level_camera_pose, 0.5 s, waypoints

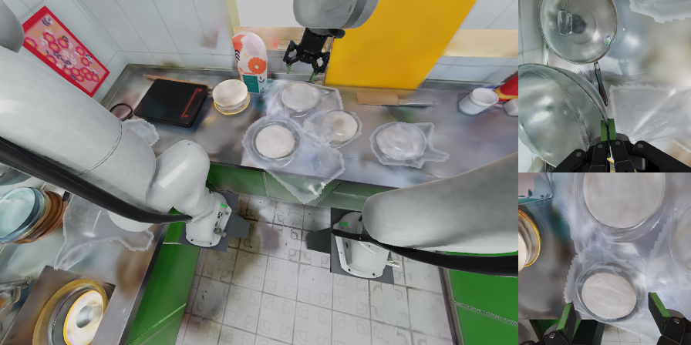R 114 466 589, -21 98 5, 95 21 -25, 88. L -852 429 268, -23 97 -9, 96 25 16, 3. Camera 924, -8 92 38, 100 9 0
R528617397479598505595521475088 L287607317477597491596525516003

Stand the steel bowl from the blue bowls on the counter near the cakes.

L315608351478596484597523509000
